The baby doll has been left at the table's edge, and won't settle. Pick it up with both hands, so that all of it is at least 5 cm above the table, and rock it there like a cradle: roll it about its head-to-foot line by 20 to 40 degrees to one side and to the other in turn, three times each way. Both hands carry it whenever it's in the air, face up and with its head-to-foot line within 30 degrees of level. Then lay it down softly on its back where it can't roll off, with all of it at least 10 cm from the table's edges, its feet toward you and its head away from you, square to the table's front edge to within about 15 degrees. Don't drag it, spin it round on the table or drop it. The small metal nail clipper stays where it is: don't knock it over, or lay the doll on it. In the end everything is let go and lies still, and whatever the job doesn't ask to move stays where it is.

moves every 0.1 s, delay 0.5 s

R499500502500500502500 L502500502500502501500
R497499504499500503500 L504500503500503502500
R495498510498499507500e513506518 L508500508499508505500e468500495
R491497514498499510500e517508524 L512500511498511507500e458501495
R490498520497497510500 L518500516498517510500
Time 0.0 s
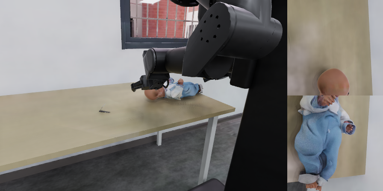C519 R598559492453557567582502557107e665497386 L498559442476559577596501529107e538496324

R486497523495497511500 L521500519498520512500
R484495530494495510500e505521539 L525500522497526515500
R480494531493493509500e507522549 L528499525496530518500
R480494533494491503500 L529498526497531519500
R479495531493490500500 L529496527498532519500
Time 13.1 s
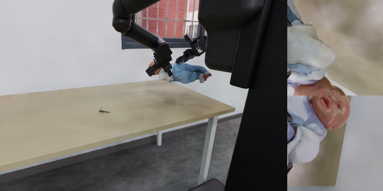C519 R565540549447564556576507564063e656511468 L541553525530562573451444567063e475473434

R472513463476500518490 L482474475479502516490e516464519
R473508463476500517490 L485472478480502515490e521467519
R476503468479500515490 L490474483483501513490
R478499473483500514490 L492476488486501512490
R484497480488500510490 L496483494490501509490
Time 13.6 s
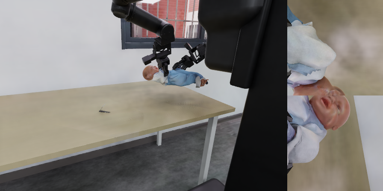C519 R554553533429564530568550554063e651516461 L529550508509590542464464586063e476458439

R489497485491500507490 L499488497493501506490
R495497495497500503490 L503497503499501501490
R500497502502499500490 L505504507504501498490
R507497512508499495490e512494511 L510512513510501493490
R512495520513499492490e515492514 L514517518514501490490
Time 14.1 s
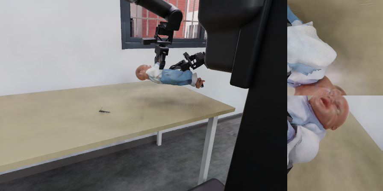C519 R545556520416553512554577533063e645520456 L522539498488598513470484594063e484445446

R516491526518498489490 L518521523518500486490
R519488529521498487490 L521522526521500484490
R520482531523498485490 L524519530523500483490
R520479530524498484490 L526517532524500482490
R518474528523498484490 L526511533523500482490
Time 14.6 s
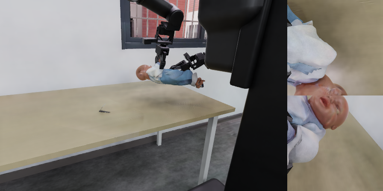C519 R547556523418555515557575535063e646519457 L523541500490598518471480593063e485446446

R515473524522498485490 L526507532522500482490
R511474519520497487490 L523502528520500485490
R508477513517497489490 L520499523517500487490
R504483507512498492490 L515497517513500490490
R501489503508499494490 L511497511509500493490
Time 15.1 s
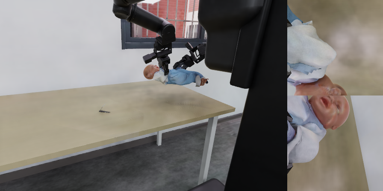C519 R561548543438566543575532559063e654513465 L535551517519579558460452578062e475465437

R498495500504499498490 L507496506505501496490
R497497498 L505495504
R497499497 L504494503
R497499497 L504495502
R497499497 L504495502
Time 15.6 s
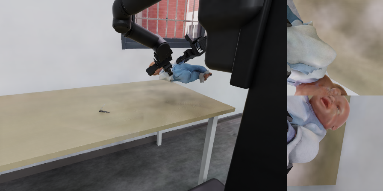C519 R567538551450563559577501564063e658509470 L543552528532557576450442564062e475477432

R497499497 L504495502
R497499497 L504495502
R497499497 L504495502
R497499497 L504495502
R497499497 L504495502
R497499497 L504495502
R497499497 L504495502
R497499497 L504495502
R496503495497499502490 L502495499499500501490
R494506492495498504490 L500496496496500503490
R489513486491499508490 L494495488492500506490
R486518481487499511490 L489494482489501509490
R481522474483499514490 L484491476485501512490
R478523470480499517490 L482488472483501515490
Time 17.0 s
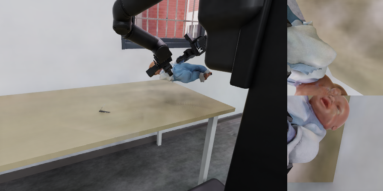C519 R567538551450563560577499564062e658509469 L543552528532556577449442564062e475477432

R474521465477500519490 L481483471481501517490
R473518462476500519490 L481478471479502517490
R472511463477501519490 L483473476480502517490
R472506463478501519490 L485472478481502517490
R475502468480500517490 L489474484484502514490
